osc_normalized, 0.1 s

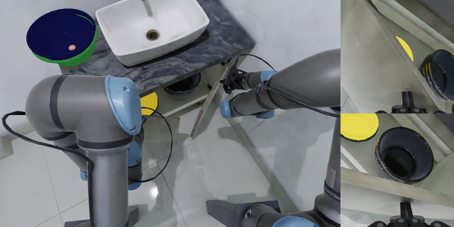R 661 -326 -105, 51 33 -79, 84 -40 37, 0. L 476 134 -107, 68 2 -74, 56 -66 50, 0. Camera 155 4 752, 38 -4 -93, -9 -100 0

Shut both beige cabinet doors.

[0.009, 0.029, -0.003, 0.043, -0.011, -0.053, 0.99, 0.025, -0.015, -0.004, 0.044, -0.011, -0.016, 1.00]
